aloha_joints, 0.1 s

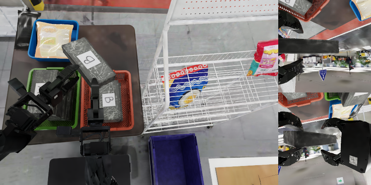R joints 19 -18 36 -122 77 38 -1, 444 -114 194, 99 6 -9, 10 -18 98, 50. L joints -9 25 -44 -113 108 -9 23, 492 -56 201, 75 -60 -27, 16 -24 96, 78. Camera 171 -218 867, 32 -10 -94, -5 -99 9
[-0.159, 0.431, -0.768, -1.981, 1.885, -0.155, 0.409, 0.79, 0.326, -0.314, 0.620, -2.128, 1.349, 0.670, -0.018, 0.50]

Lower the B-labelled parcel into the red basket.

[-0.177, 0.413, -0.772, -1.954, 1.888, -0.149, 0.406, 0.80, 0.326, -0.314, 0.620, -2.128, 1.349, 0.670, -0.018, 0.08]
